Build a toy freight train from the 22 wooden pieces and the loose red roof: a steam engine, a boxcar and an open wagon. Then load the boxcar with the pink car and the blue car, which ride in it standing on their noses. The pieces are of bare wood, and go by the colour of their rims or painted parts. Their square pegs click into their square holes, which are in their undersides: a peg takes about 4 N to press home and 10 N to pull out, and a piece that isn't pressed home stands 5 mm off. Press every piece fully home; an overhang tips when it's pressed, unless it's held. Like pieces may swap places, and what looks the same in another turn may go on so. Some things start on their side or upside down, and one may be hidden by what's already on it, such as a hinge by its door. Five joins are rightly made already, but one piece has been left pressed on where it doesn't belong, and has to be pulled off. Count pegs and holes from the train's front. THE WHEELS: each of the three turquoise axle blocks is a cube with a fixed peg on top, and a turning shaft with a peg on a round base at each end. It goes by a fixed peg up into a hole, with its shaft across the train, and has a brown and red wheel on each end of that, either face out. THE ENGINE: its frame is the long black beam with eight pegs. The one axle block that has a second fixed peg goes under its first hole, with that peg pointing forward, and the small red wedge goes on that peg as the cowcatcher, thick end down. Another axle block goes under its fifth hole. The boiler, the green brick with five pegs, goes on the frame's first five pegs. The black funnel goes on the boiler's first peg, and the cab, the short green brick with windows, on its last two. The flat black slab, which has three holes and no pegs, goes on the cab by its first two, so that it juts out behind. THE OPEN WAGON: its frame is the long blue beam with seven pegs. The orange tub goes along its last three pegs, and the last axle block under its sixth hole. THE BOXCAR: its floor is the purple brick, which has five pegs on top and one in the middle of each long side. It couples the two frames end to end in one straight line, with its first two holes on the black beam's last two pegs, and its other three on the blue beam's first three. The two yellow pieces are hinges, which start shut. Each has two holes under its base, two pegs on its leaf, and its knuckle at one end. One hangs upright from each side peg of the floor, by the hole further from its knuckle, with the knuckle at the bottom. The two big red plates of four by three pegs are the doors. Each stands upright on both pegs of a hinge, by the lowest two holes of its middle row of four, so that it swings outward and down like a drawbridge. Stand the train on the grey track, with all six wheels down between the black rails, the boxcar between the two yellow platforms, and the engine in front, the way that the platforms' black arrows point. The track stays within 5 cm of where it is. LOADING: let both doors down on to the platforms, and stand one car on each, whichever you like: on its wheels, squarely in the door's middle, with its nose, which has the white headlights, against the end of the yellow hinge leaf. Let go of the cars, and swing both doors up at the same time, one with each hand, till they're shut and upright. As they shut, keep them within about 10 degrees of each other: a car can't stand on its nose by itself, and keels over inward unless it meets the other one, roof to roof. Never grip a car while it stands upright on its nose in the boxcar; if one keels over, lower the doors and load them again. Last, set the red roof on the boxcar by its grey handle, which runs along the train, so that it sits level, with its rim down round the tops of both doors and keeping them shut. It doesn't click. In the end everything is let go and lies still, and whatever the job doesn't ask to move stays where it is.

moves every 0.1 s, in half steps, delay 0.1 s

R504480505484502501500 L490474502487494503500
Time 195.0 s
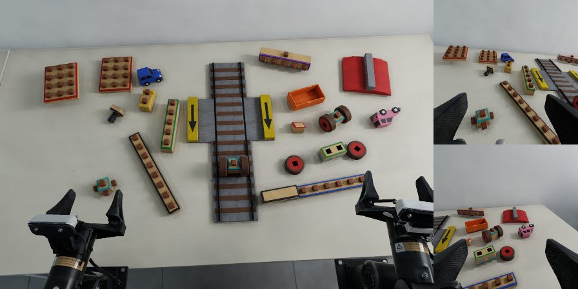C564 R589654309511517598599499489100 L434661302507525597599490495100

R507458508470504502500 L479448505474488507500
R511442517460504504500 L475428514466486509500
R512438524455504504500 L472426519461484509500
R513446531453504505500 L472432528460486508500
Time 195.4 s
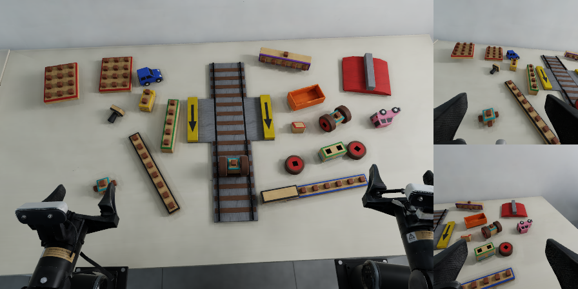C564 R590646311512534593599499488100 L431650304500539592600492503100

R516452535453504505500 L471438535457488509500
R516460542453502505500 L470444545456490507500
R514464548452500507500 L472448551455492504500
R513472549456500507500 L472458553458494499500
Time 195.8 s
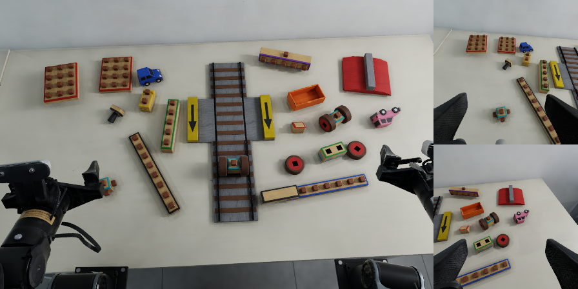C564 R592637318512561579599498486100 L425638312491562578599499512100

R513478545461500507500 L474470550462496496500
R512486538468500506500 L477480544468498497500
R511492531473500504500 L483488538475500496500
R509496527478498504500 L486494531479500496500
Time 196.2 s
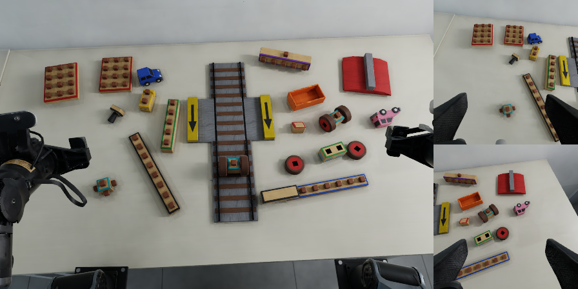C564 R594634324510573568599499487100 L422633319490573568599500514100

R509498522482498504500 L487498525482500495500
R506498519485498503500 L489498521486500497500
R505498516487500503500 L493498519488500496500
R506498514490500502500 L494500517488500496500
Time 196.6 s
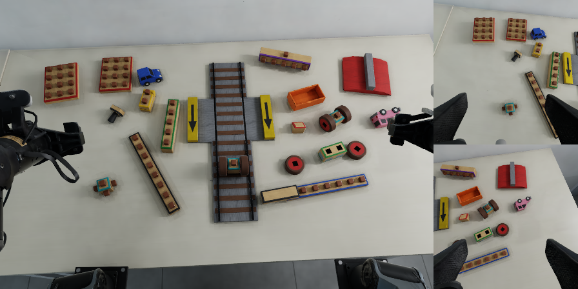C564 R595634327508579560599499488100 L419633323491579560599500515100

R506500514490500502500 L494500515490500497500
R506500514490500502500 L494498515490502497500
R505498512492500503500 L495500513493502496500
R504500509 L497502510495502497500
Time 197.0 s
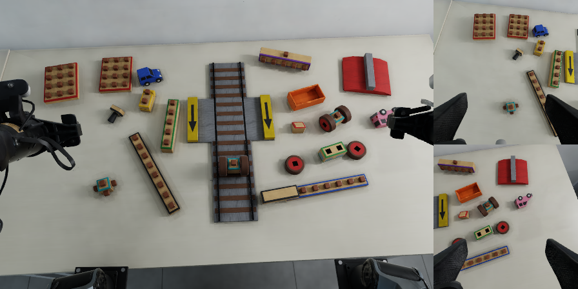C564 R595634329507582556599500488100 L418632325491582557599500515100

R504500505 L502502505
R504500505 L503502504
R503500504 L503502504
R503500504 L501504503
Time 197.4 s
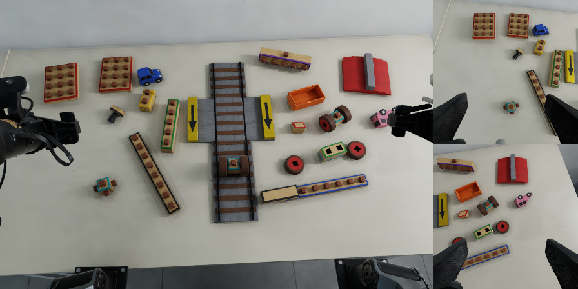C564 R596634329507583556599500488100 L418632325491582557599500515100

R503500504 L503504504
R503500504 L503504504
R503500504 L503504504
R503500504 L503502504
R503500504 L503502504
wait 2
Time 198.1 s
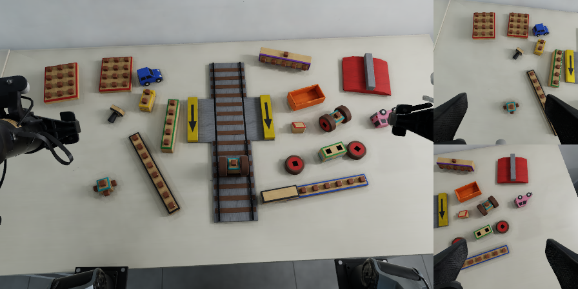C564 R596634330507583555599500488100 L418633325492582556599500514100

hold
hold
R470500505500488500500 L531502505498512499500
R439502509500478500500 L561502509500522500500
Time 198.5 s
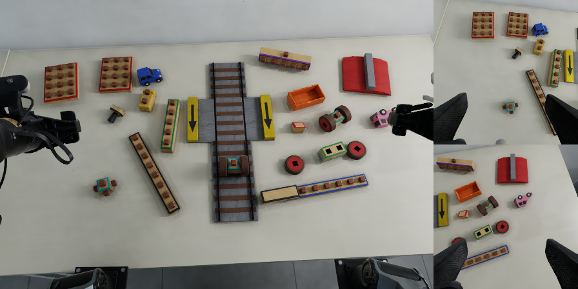C564 R594634330505583555600500490100 L420633326494583556599500511100

R422502512500470500500 L575502512500528500500
R415502508500468500500 L583502509500530500500
R412502504501468498500 L587502506500532500500
R413500502502470501500 L584502503500530500500
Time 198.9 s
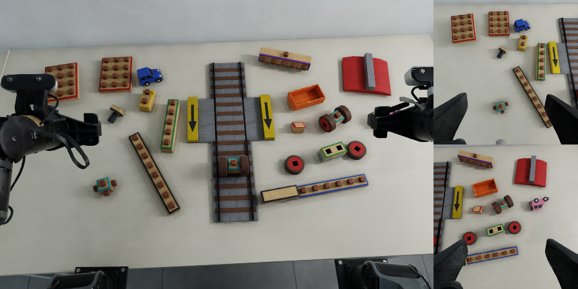C564 R582635331496583555600500507100 L432633327503583556600500495100

R414500496502470501500 L584500498503530499500
R414502492502470501500 L586500495503530499500
R416502493503470499500 L583500491503530499500
R417502486503470499500 L585500488503530499500
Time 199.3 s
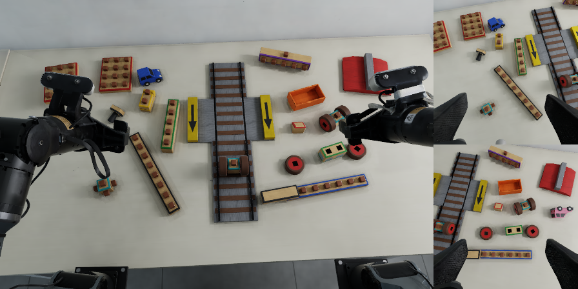C564 R565635329484583553596500528100 L448634325514583553596501474100

R419502483503470499500 L582500484502528496500
R424502481502472501500 L578500484502526496500
R447502489502482501500 L555500490504518497500
R456502489502486501500 L548498491504516497500
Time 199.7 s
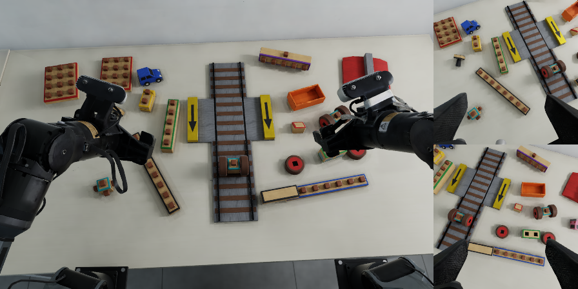C564 R555635326477584550591500541100 L458634322522584551592500461100

R461500489504486502500 L541498490504514497500
R461500489504486502500 L539500489501512498500
R467500490504488500500 L536500492501510498500
R472500490503490499500 L530500493502508496500
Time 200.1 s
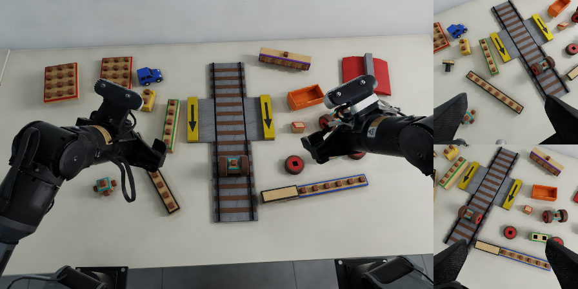C564 R549635324473583548587500548100 L464634320526584548588500453100

R477502493502492501500 L524498497504506497500
R480502494 L521496498504506497500
R482502495502494501500 L520498497504506497500
R480502494502494501500 L520498497504506497500
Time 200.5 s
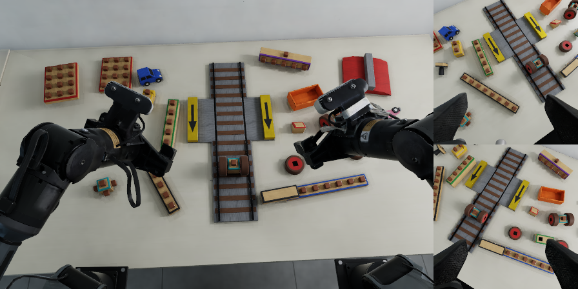C564 R546635322471583547585501552100 L468634319528584547586500449100

R482502495503494499500 L520498497504506497500
R487500500 L514498498
R492500503 L511498501
R495500504 L507498504
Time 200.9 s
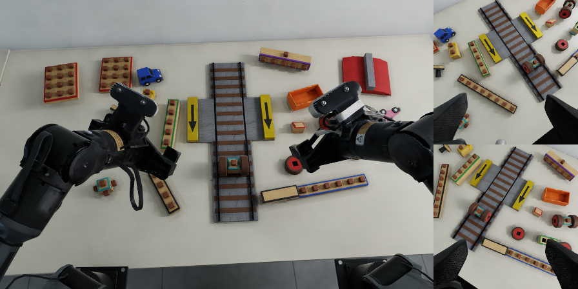C564 R544636321470584546584500555100 L469634318529583547585500447100

R496498503 L505498503
R498498504 L505498503
R497498505 L505498503
R497498505 L505498503
R498498504 L505498503
R498498504 L505498503
R498498504 L504500502
R497498505 L502500501
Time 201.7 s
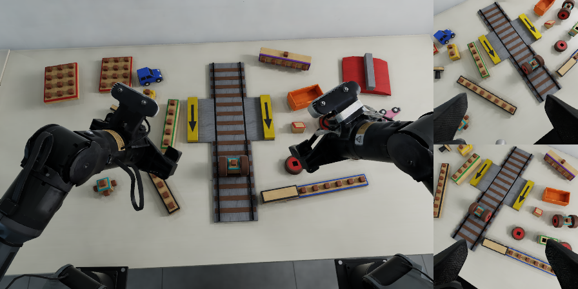C564 R544636321470584546584500555100 L470634318530583548585500447100

R498498504
R498498504
R498498504 L501516525495492502460
R498498504 L502532553489484503460
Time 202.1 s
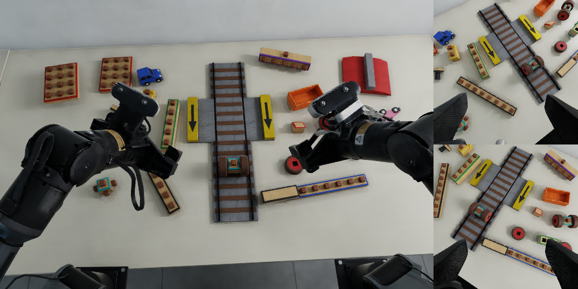C564 R544636321470584546584500555100 L470635319530583547585500447085

R498498504 L501540572487480504470
R498498504 L497530562492482503490
L493530562494482503500
L491536565493482505500
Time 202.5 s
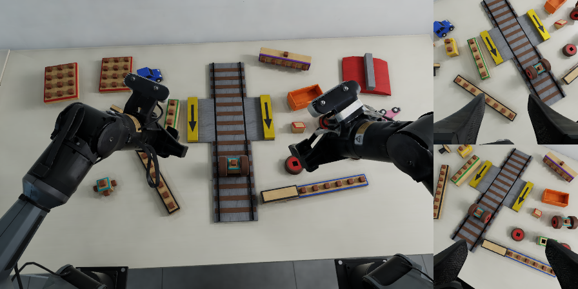C564 R544635322470583547584500554100 L472642329524587542590496456056

L491546574493480505500
L490534558495484504500
L489536555495484504500
L486542558493482505500
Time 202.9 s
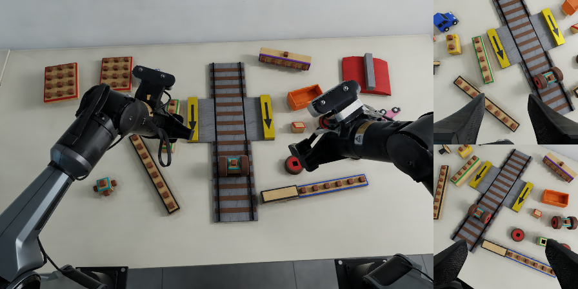C564 R544635322470583547584500554100 L472649337519590540593496463056

L484552566493480505500
L484540553494484503500
L483542550495486504500
L482548552495484506500
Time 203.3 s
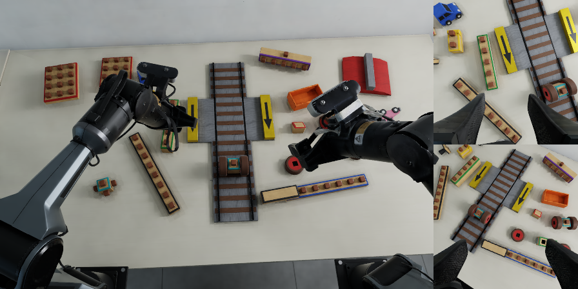C564 R544635322470583547584500554100 L471658345514592536596496472056

L480558560493482505500
L481546546495486504500
L478548543495486504500
L477552544495486506500
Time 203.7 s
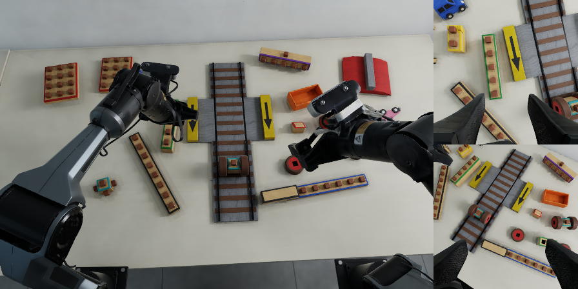C564 R544635322470583547584500554100 L470668352510594532598497480056

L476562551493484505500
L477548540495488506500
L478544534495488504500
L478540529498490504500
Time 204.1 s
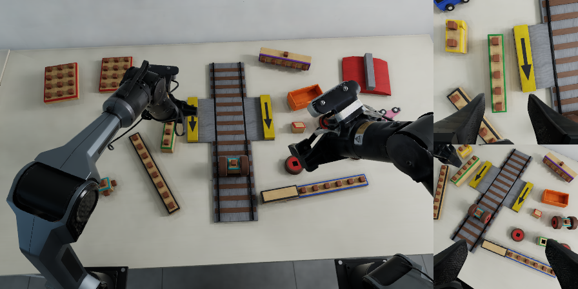C564 R544635322470583547584500554100 L468678358506596528599498487056

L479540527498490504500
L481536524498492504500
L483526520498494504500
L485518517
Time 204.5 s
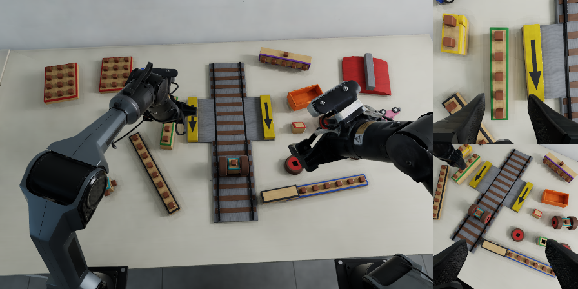C564 R544635322470583547584500554100 L466685361504597525600498491056

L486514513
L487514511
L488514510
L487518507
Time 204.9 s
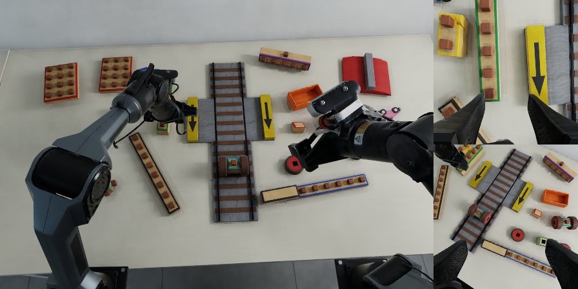C564 R544635322470583547584500554100 L466688363504596526600498492056

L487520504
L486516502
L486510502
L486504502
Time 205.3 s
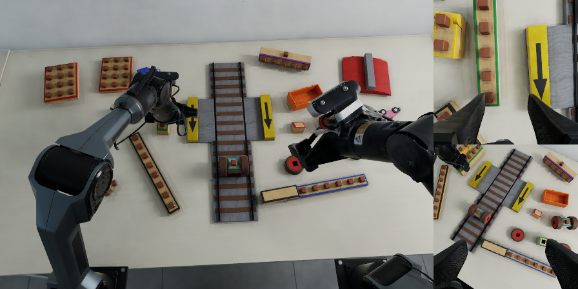C564 R544635322470583547584500554100 L466690363504596526600498492056

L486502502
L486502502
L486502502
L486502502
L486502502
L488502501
